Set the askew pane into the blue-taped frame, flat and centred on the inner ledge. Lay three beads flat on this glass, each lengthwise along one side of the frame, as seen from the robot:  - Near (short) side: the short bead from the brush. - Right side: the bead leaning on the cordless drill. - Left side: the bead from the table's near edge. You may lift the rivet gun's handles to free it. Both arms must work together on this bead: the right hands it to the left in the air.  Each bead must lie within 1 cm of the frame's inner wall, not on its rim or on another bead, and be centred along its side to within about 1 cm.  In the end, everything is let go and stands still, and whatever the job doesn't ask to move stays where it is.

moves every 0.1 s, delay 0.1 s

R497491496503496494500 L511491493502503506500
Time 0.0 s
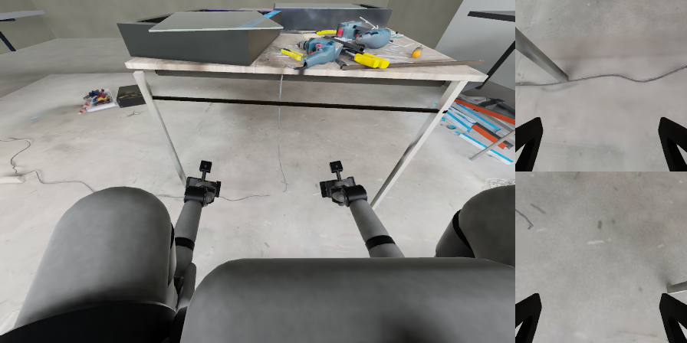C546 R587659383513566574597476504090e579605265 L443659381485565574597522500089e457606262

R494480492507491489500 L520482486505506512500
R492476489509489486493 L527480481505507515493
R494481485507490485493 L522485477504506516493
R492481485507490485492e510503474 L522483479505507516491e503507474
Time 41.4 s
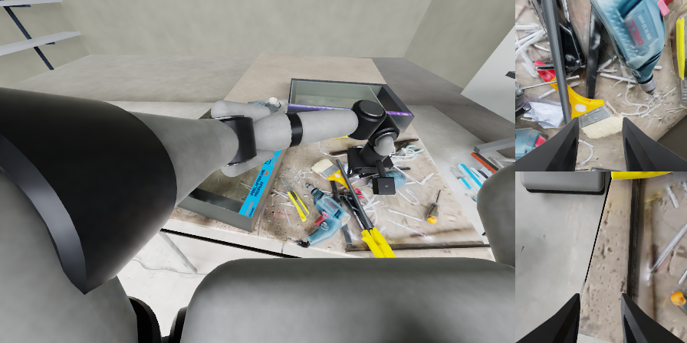C546 R636604295475597498496501600031e612497247 L577605347501598520400501498033e490544309

B514487500
B514487500
B515487500
B515486500
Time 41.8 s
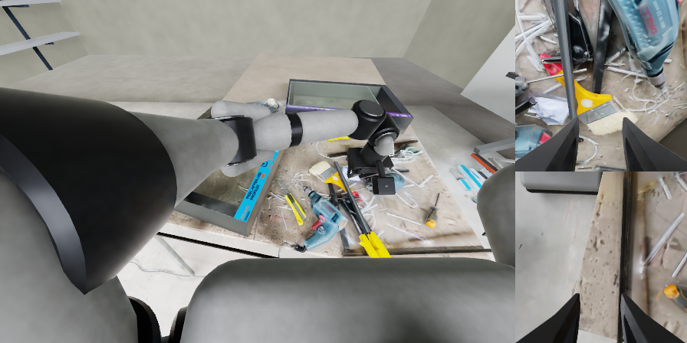C546 R634602296475597498495501600031e610495248 L575603348500598520400501498033e489542310

B515486500
B514486499
B514486499
B514486500
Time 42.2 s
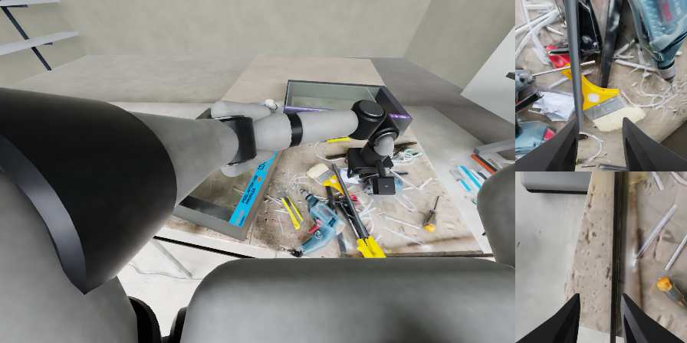C545 R639602292475597498496501600031e614495244 L580603345501598520400501498033e493542308

B514486500
B514487500
B514487500
B514487500
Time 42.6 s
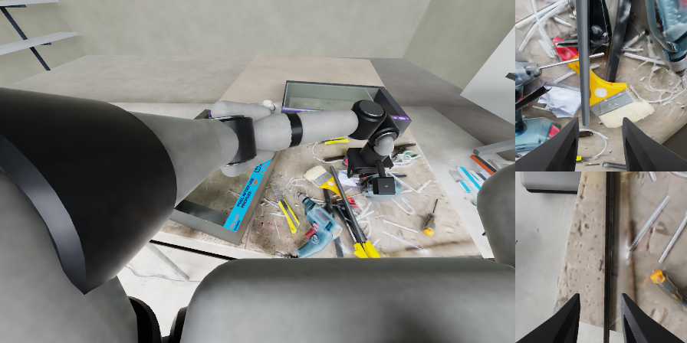C545 R635602292475597498496501600031e610495245 L576603345501598520400501498033e489542307

B514486500
B514486500
B514486500
B511490500
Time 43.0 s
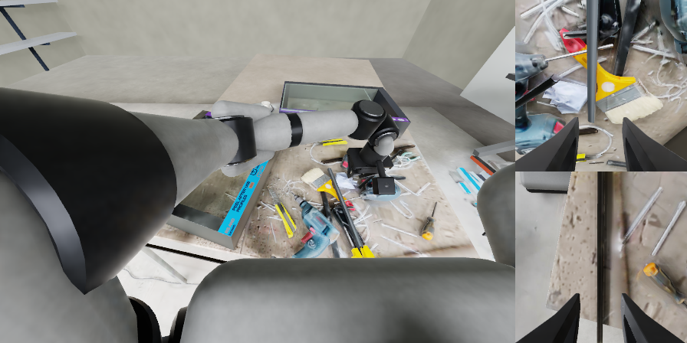C546 R634605291475597498496501600031e610498242 L575606343501598520400501498033e488545305

B507493500
B504496500
hold
hold
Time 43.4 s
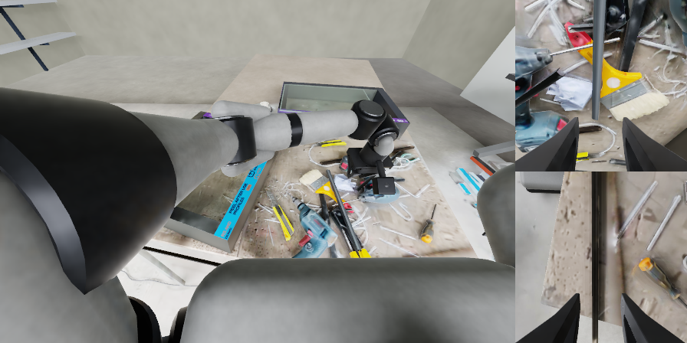C545 R632602293475597498496501600031e607495246 L573603346501598520400501498033e486542308

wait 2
L501505499
L501512498
L501523495500501500500
L502530493e506503497
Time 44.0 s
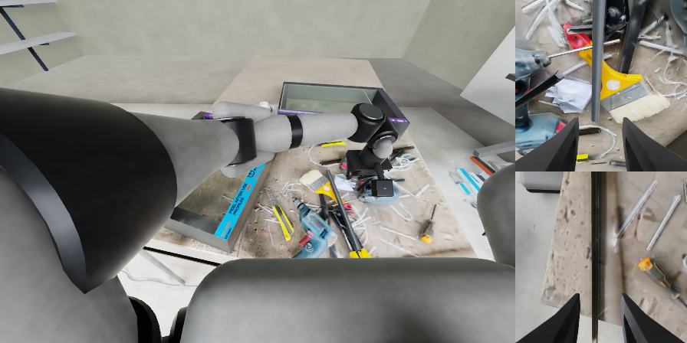C545 R632602293475597498496501600031e607495245 L573607345500598521400501499033e487543308

L501538491499501500500e508506496
L502538492499501500500
L505532493500502500500
L503532491
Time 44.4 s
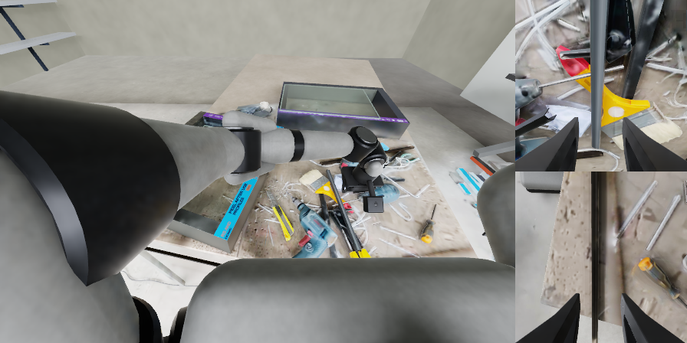C545 R632602293475597498496501600031e607495245 L573623342500598520400500501033e489547307

L504522493
L503516495499501499500
L503508498
L501503499
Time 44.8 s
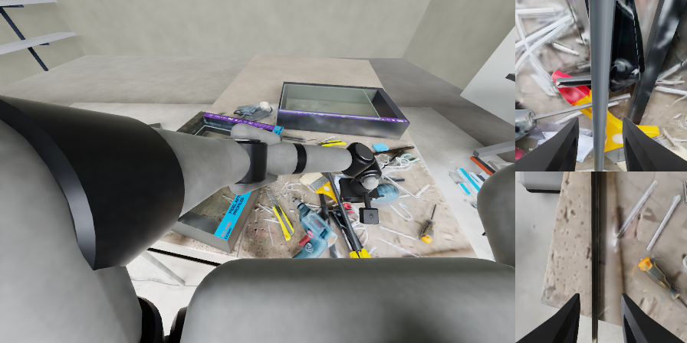C545 R632602293475597498496501600031e607495245 L573630340500598520400500501033e491550306

hold
hold
hold
hold
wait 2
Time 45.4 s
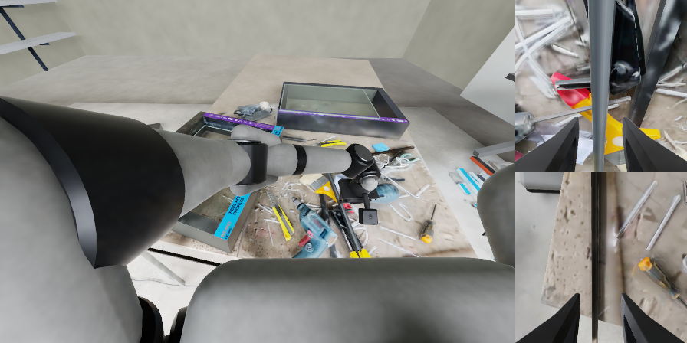C545 R632602293475597498496501600031e607495245 L574630340500598520400500502033e491551305

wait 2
L501505501
L502509502
L500511502500501500500
L500507501
L500506500
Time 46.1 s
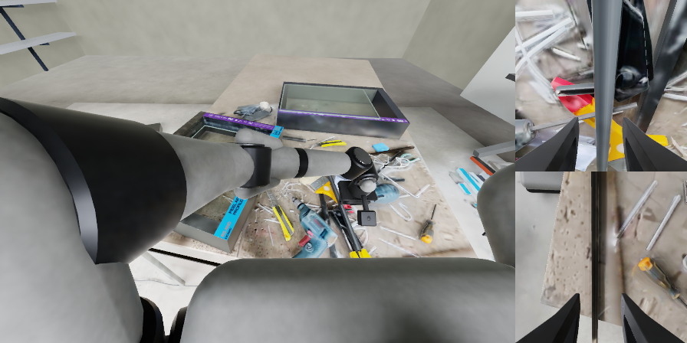C545 R632602293475597498496501600031e607495245 L574633341501598520400501503033e493552305

L500506500
L499508500
L498508500
L499506500
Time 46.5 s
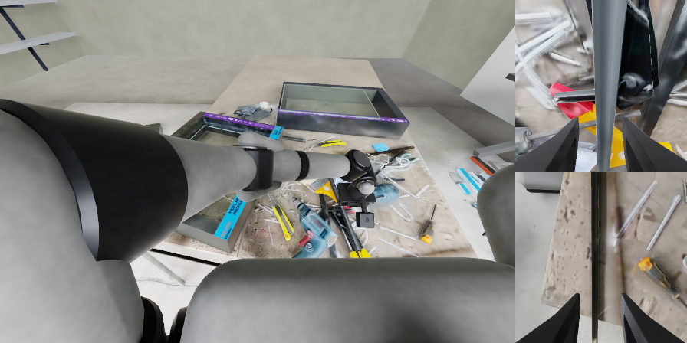C545 R632602293475597498496501600031e607495245 L574636341501598520400501503033e494553304

L499503500500500500467
L499501500500500500467
L499500500500500500480
L498499500
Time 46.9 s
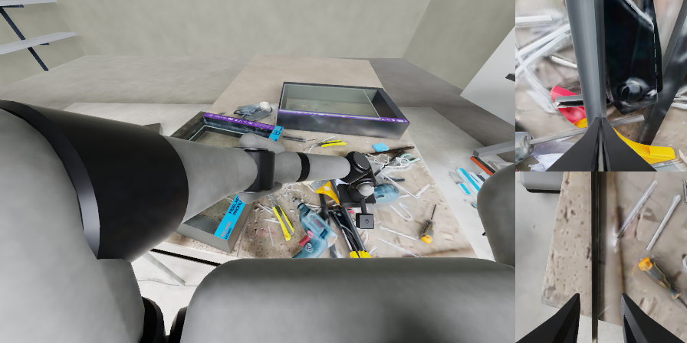C545 R632602293475597498496501600031e607495245 L575636341502598520400502504000e494554304

L497500501
L497500501
L497500501
L497500501
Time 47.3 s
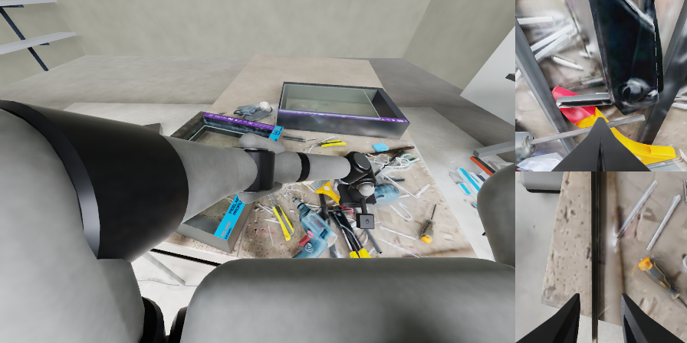C545 R632602293475597498496501600031e607495245 L575636341502598520400501504000e494554304

L497500501
L497500501
L498500501
hold
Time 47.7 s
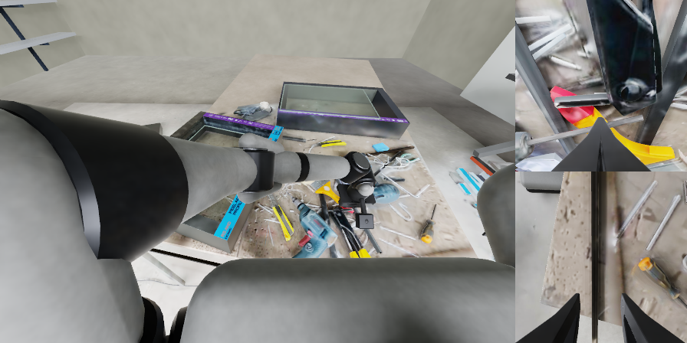C545 R632602293475597498496501600031e607495245 L575637341502598520400501503000e494554304

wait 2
L509493494498496496516
L519487489497493493516
L523491486496493492521
L521497488496495494509
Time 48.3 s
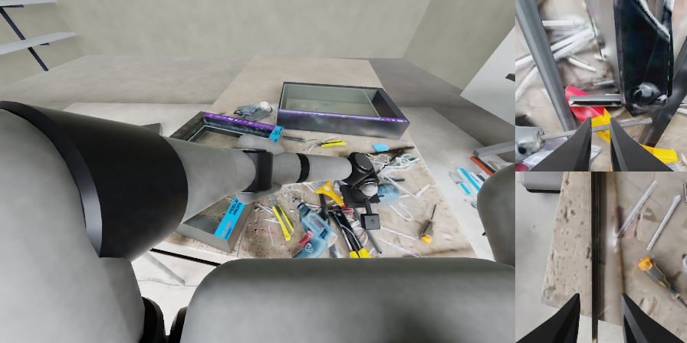C545 R632602293475597498496501600031e607495245 L579635338507598518400507497017e494555304

L519500489497496495506
L512499494498497497500
L510499495499497497508
L509500496499497497508
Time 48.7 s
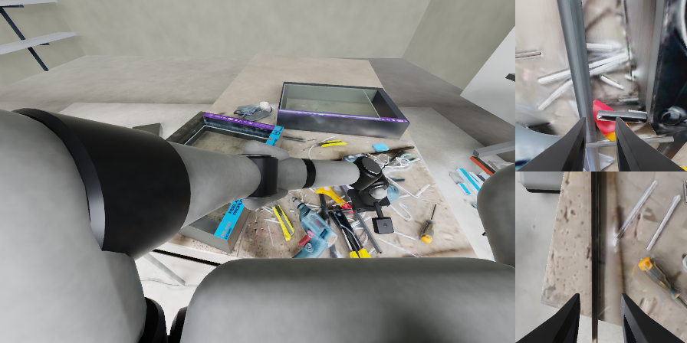C545 R632602293475597498496501600031e607495245 L584635335510598516401511492025e496557302

L511500495499498497505
L510500496499499497500
L509500496499498497500
L508501497499498498500
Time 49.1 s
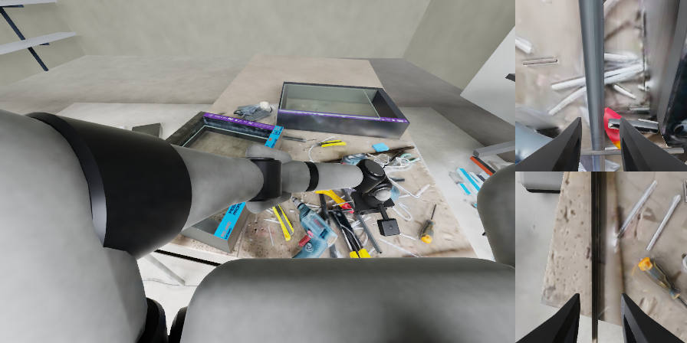C545 R632602293475597498496501600031e607495245 L587635333513598514402514489029e497558302

L509501497499498498500
L507499498
L505498499
L502498500
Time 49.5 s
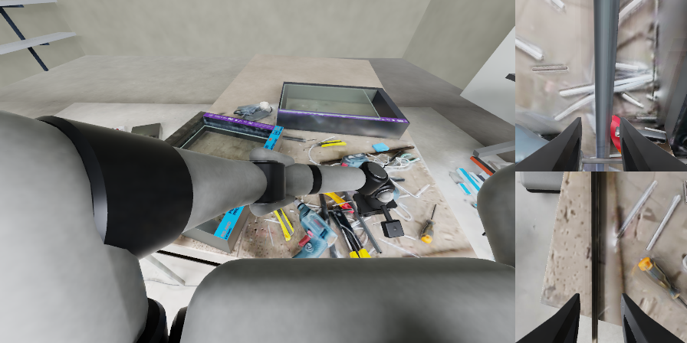C545 R632602293475597498496501600031e607495245 L589636332513598513402515488029e499559301

L502498501
L502499501
L502499500
L502498500
L501498500
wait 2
L500506501
L499512501501500499500
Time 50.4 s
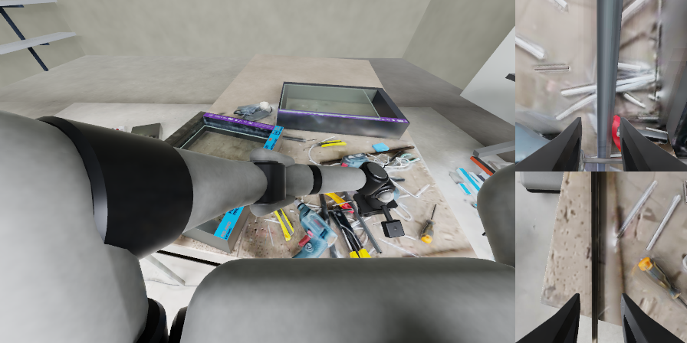C545 R632602293475597498496501600031e607495245 L590636333514598514402516487029e499559301

L498511499
L499510498
L499509500
L498510500
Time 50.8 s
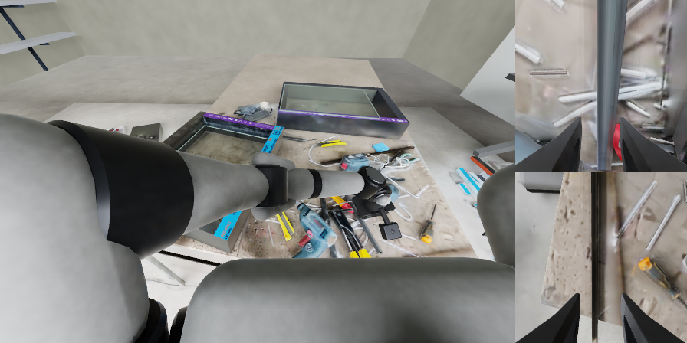C545 R632602293475597498496501600031e607495245 L589641333515598515402517487029e500560300

L500505497
L500505498
L500507499
L499508499
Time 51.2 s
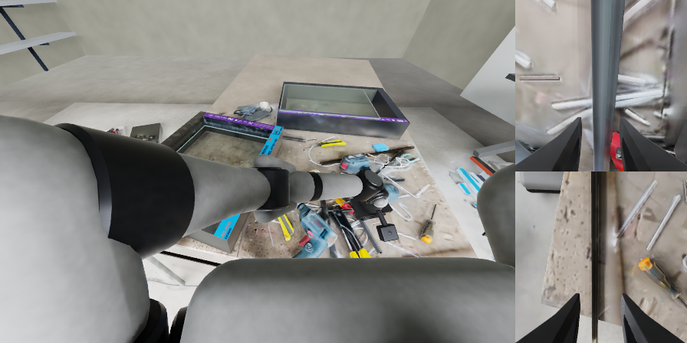C545 R632602293475597498496501600031e607495245 L589643333515598515402517487029e501562299

L500505498e499507497
L501502498500501500471e498506498
L500501497499501500471
L498500498499501501482
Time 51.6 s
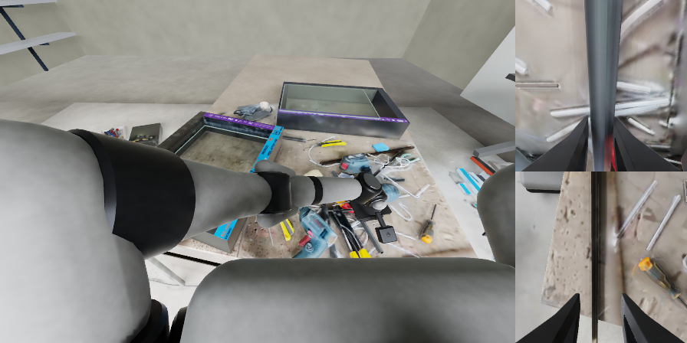C545 R632602293475597498496501600031e607495245 L590645333516598515402518488018e501563298

L498500498499500501482
L498500499499500501482
L498500499
L498500499
